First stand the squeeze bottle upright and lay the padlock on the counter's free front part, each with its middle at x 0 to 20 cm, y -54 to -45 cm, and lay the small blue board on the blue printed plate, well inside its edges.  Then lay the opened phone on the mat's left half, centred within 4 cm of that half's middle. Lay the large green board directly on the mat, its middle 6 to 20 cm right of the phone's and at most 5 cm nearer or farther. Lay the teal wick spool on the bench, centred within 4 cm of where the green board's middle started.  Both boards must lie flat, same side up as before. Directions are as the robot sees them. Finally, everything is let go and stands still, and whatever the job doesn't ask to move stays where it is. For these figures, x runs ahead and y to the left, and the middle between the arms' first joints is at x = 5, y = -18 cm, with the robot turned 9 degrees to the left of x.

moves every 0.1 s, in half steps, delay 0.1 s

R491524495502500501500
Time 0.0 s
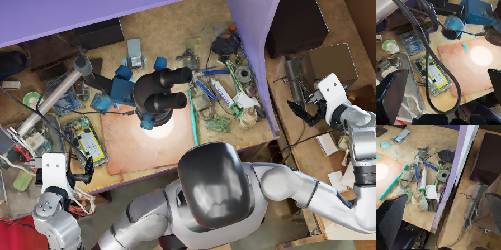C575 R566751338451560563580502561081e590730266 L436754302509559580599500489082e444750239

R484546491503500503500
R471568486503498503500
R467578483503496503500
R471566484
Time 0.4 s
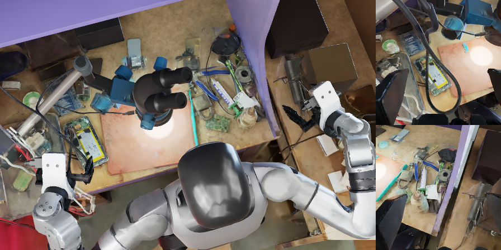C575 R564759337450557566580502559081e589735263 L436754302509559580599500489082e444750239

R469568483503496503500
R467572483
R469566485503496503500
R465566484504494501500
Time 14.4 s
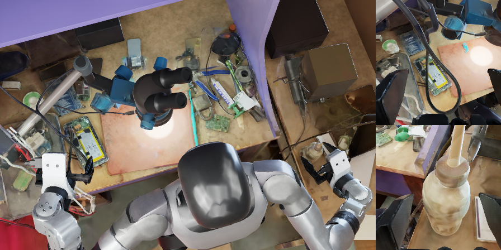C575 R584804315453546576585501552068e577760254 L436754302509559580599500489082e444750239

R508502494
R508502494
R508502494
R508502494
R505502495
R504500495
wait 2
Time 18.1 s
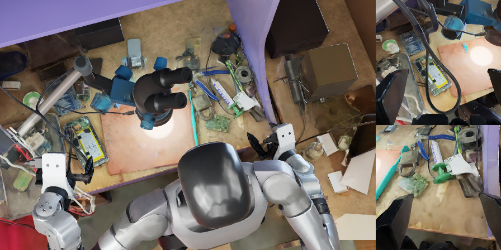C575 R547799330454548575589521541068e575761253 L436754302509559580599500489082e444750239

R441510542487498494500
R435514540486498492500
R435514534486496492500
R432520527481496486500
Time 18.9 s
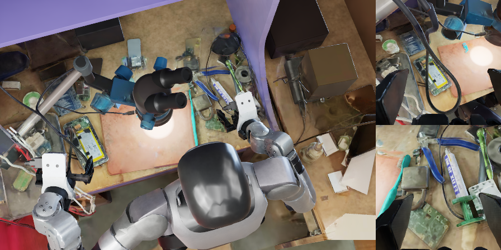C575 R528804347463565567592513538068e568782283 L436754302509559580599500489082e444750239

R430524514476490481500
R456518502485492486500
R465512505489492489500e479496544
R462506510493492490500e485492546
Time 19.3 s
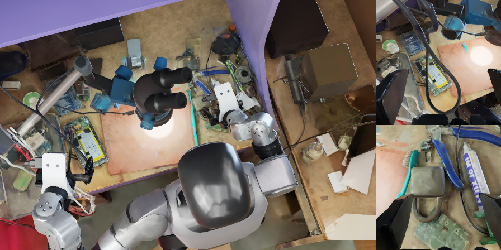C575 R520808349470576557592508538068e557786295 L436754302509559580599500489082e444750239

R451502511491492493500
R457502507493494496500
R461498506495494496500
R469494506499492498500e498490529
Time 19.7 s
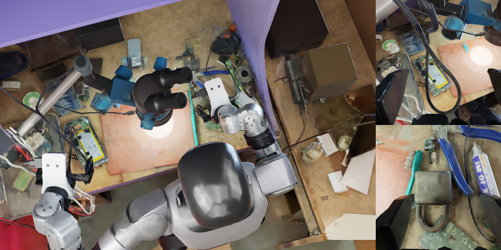C575 R516810351474581552592505538068e554785301 L436754302509559580599500489082e444750239

R471492507501492498500e504488530
R467492507500494500500
R461492506498494499500
R467492507
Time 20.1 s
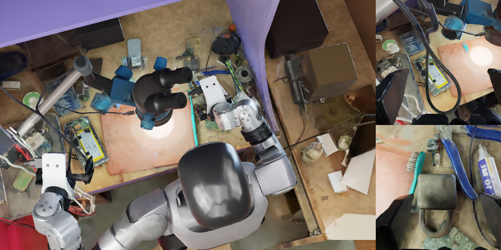C575 R513811352476583550592503539068e554783305 L436754302509559580599500489082e444750239

R472490505500494500500
R478490504502494501500
R478486504504494501500e498494514
R478484504505494504500
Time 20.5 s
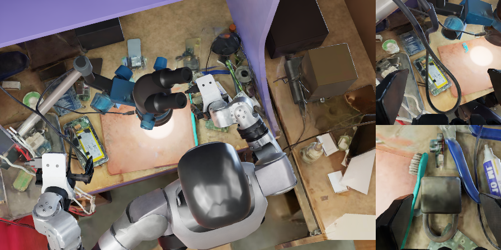C575 R512812353478585548592503538068e552783306 L436754302509559580599500489082e444750239

R478484504505494504500
R480484505505494504500
R482486503505494504500
R482486505505494504500
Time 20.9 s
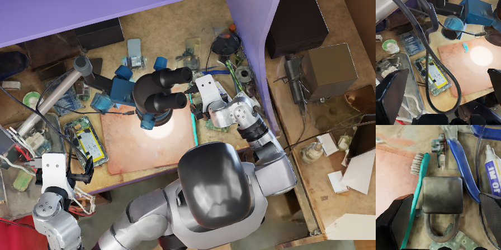C575 R512812352477585548592503539068e552783307 L436754302509559580599500489082e444750239

R482484505505494504500
R482484505506494502500
R484484506506494502500
R482484505506494502500
R482484505506494502500
R482484505506494502500
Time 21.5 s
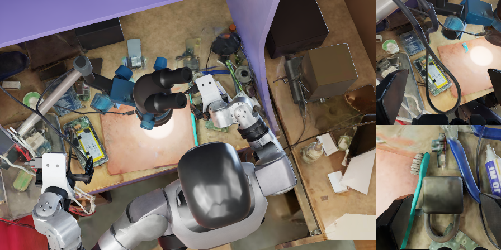C575 R512812352477585548592503539068e553783307 L436754302509559580599500489082e444750239

R480484505505494504500
R480484505505494504500
R480484505505494504500
R482484505506494502500
R482484505506494502500
R480484505505494504500
R480484505505494504500
R480484505505494504500
R482484505506494502500
R482484505506494502500
R480484505505494504500
R478484506505494504500
R475482508505494504500
R473482509506494502500
R471482508506494502500
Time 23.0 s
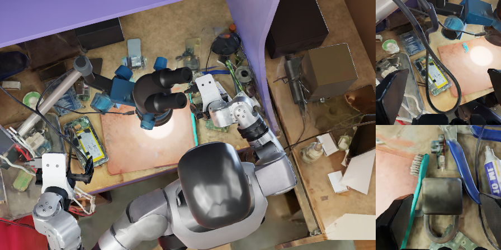C575 R512812353477585548592503539068e552783307 L436754302509559580599500489082e444750239

R471484508505494504500
R473484509505494504500
R477484508506494502500
R479484507506494502500
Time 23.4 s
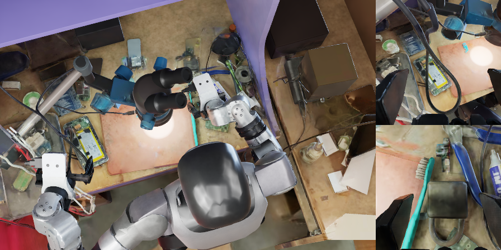C575 R510812353477585548592503539068e551782308 L436754302509559580599500489082e444750239

R479484507506494502500
R479484507506494502500
R482484505506494502500
R482484505506494502500
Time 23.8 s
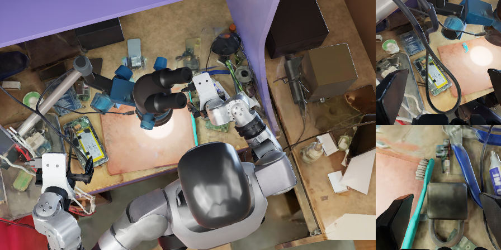C575 R510812354477585547592503539068e551782308 L436754302509559580599500489082e444750239

R480484505508494502500
R480484505508494502500
R480482505508494502500
R480482505505494504500
R482484505505496504500
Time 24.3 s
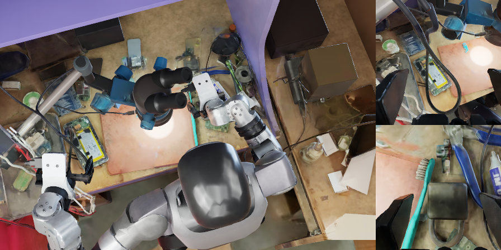C575 R510811354477585548592503540068e551782308 L436754302509559580599500489082e444750239

R482484505505496504500
R482484505505496504500
R482484505506496502500
R482484505506494502500
R482484505506494502500
R480484505505494504500
R480484505505494504500
R480484505505494504500
R480484505505494504500
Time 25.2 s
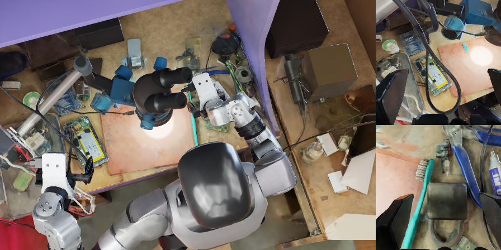C575 R510811354477585548592503539068e551782308 L436754302509559580599500489082e444750239

R482484505506496502500
R482484505506496502500
R482484505506494502500
R480484505505494504500
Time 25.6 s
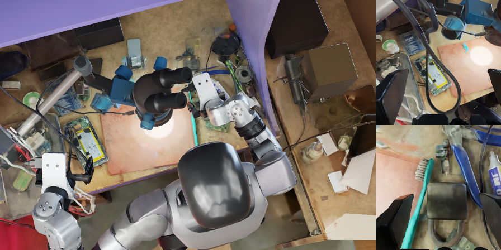C575 R510811354477585548592502539068e551782308 L436754302509559580599500489082e444750239

R480484505505494504500
R488484499511494505489
R493484494514494508489
R497480495519496507494
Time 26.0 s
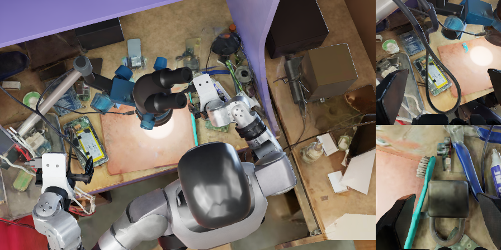C575 R510812352476584548592504540061e552783307 L436754302509559580599500489082e444750239

R494478498519496507500
R491478502515494506500
R491480502515494506495
R492482498515494506495
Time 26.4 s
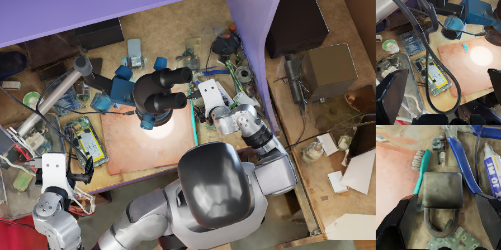C575 R513811351474581553592504540057e556784303 L436754302509559580599500489082e444750239

R495482496515496506500
R489480503513496506500
R484482506510496503500
R484484506508496502500
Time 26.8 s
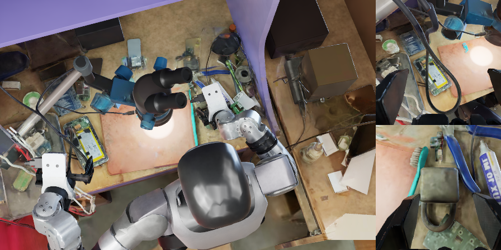C575 R514811350472578556592504540054e559784300 L436754302509559580599500489082e444750239

R484486506508496502500
R482486505507494504500
R484486504506494502500
R484486504506496502500
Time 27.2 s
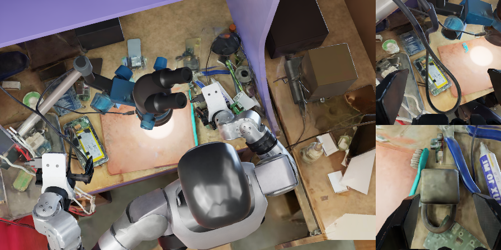C575 R514811350472577557592503540054e559784300 L436754302509559580599500489082e444750239

R484486504506496502500
R484486504505496504500
R482486503505494504500
R482486503505494504500
R484484506506496502500
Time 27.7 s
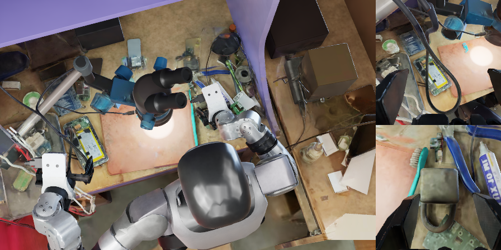C575 R514811350472577557592503540054e559784300 L436754302509559580599500489082e444750239

R484484506506496502500
R484484506506496502500
R482486503505494504500
R482486505505494504500
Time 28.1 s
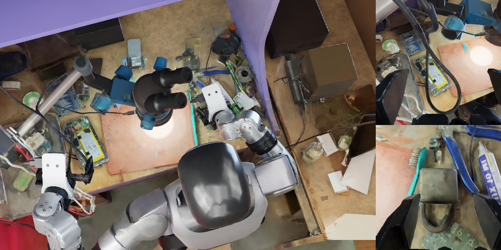C575 R514811350473577557592502540054e559784300 L436754302509559580599500489082e444750239

R482484505505496504500
R484486506505496504500
R484484506505496504500
R484486506505496504500
R484486506506496502500
R484486506506496502500
R484486504506496502500
R482486503505494504500
R482486503505494504500
R482486505505496504500
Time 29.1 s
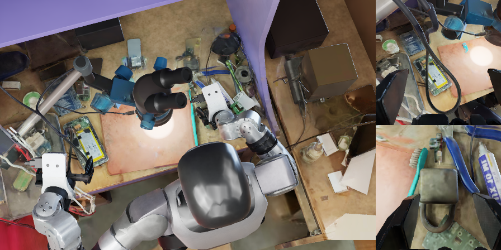C575 R514811350473577557592503540054e559784300 L436754302509559580599500489082e444750239

R481484507506496502500
R479484507506496502500
R479486507503496503500
R478486504
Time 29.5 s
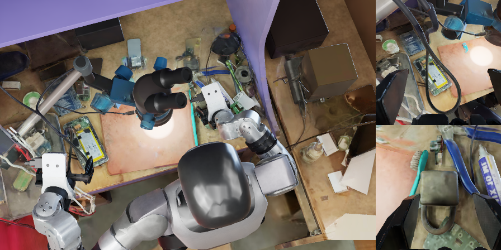C575 R514811350473577558592503540054e559784300 L436754302509559580599500489082e444750239

R478486506503496503500
R480486505505496504500
R480486505505496504500
R482486505506496502500
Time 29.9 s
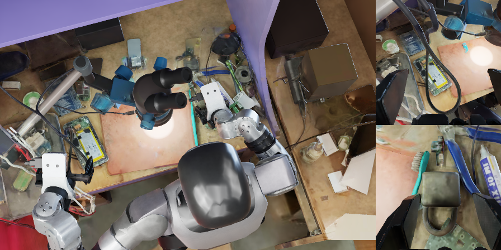C575 R513811350473577557592503539054e558784301 L436754302509559580599500489082e444750239

R482486503506496502500
R482486503505494504500
R482486503505494504500
R482486505505496504500
